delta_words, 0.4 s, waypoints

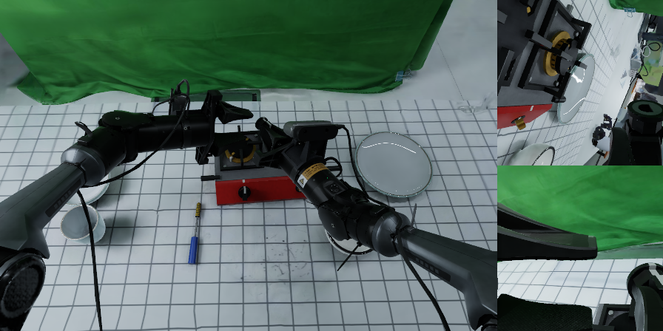R 39 502 356, -49 23 84, 84 39 38, 9. L -15 490 361, 84 39 37, 24 -89 38, 46. Camera 676, 0 87 49, 100 0 0

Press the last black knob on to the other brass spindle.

R right 6 down 8 near 44 tipnear 4 ccw 4 tipright 6 close 9 L left 21 up 3 near 36 tipaway 3 cw 6 tipleft 14 close 17
